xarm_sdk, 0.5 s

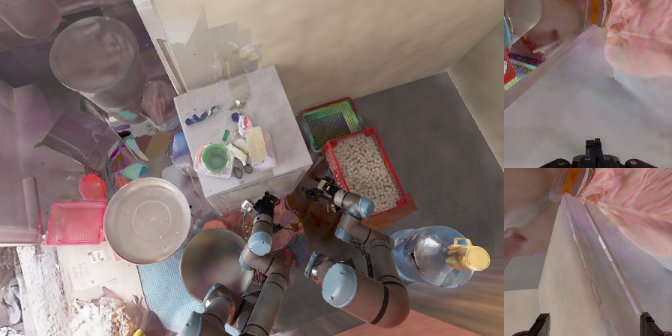R 471 -208 321, 65 45 -62, -34 89 29, 87. L 469 1 386, 65 -34 -68, 1 90 -44, 1. Camera 266 142 1705, 25 -9 -96, -31 -95 0
right.set_servo_cartesian([470.8, -208.3, 320.8, 154.7, 46.7, -178.3])
right.set_gripper_position(846)
left.set_servo_cartesian([469.2, 1.1, 385.9, -147.2, 36.3, -159.7])
left.set_gripper_position(9)

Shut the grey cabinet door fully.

right.set_servo_cartesian([470.8, -208.6, 320.9, 154.8, 46.8, -178.3])
right.set_gripper_position(850)
left.set_servo_cartesian([474.3, 0.4, 386.7, -147.1, 36.3, -159.8])
left.set_gripper_position(6)
